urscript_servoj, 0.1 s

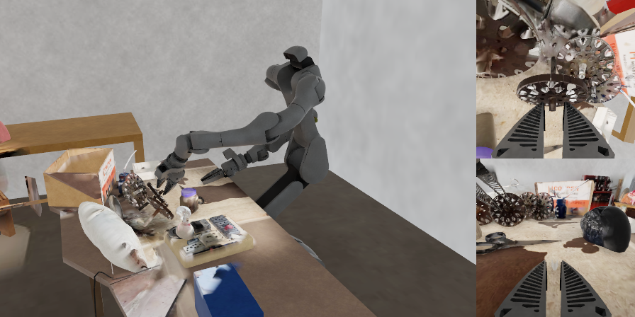R joints -121 3 -10 -119 -7 -1 -9, 261 -166 18, 93 -3 -37, -3 -100 0, 26. L joints 8 32 70 -59 -156 36 46, 514 20 90, 25 -53 -81, 43 -69 59, 35. Base. Camera 824 1754 868, -34 -88 -34, -93 36 0
servoj([-2.1107, 0.0526, -0.1744, -2.0854, -0.1150, -0.0182, -0.1521]) # right
rq_move(201) # right
servoj([0.1340, 0.5628, 1.2252, -1.0316, -2.7235, 0.6310, 0.8056]) # left
rq_move(181) # left
set_base([0.000, 0.000, 0.0000])

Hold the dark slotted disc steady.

servoj([-2.1021, 0.0526, -0.1744, -2.0818, -0.1149, -0.0234, -0.1521]) # right
rq_move(202) # right
servoj([0.1340, 0.5497, 1.2293, -1.0123, -2.7166, 0.6354, 0.7958]) # left
rq_move(184) # left
set_base([0.000, 0.000, -0.0004])
